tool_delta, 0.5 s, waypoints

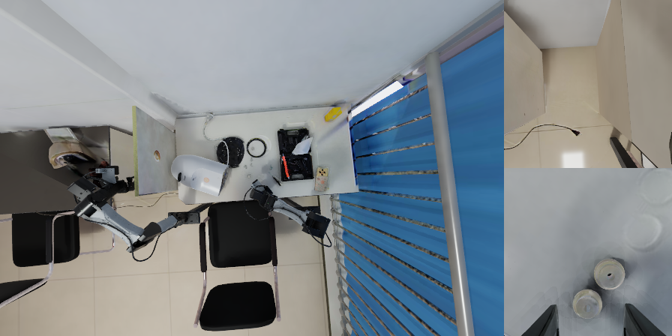R 47 1169 -86, -18 96 21, 76 0 65, 38. L -639 888 -3, -1 88 48, 100 -1 4, 98. Camera 1207, -1 100 5, 100 1 0

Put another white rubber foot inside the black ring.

R494499497498505504501 L500500500
